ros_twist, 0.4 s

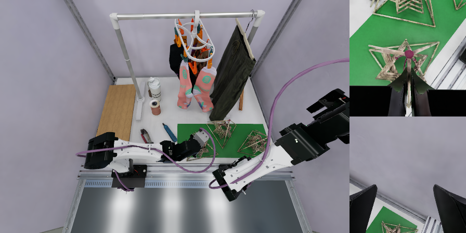R 107 -504 462, 47 -88 -6, -88 -47 0, 86. L 116 -93 132, 51 -69 -52, -80 -61 3, 4. Camera -122 17 865, 49 3 -87, 0 -100 -3

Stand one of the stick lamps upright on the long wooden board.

right_twist: {linear: {x: 0.000, y: 0.000, z: 0.000}, angular: {x: 0.00, y: 0.00, z: 0.00}}
right_gripper: {position: 0.086}
left_twist: {linear: {x: -0.001, y: 0.023, z: 0.098}, angular: {x: 0.03, y: 0.00, z: 0.00}}
left_gripper: {position: 0.000}
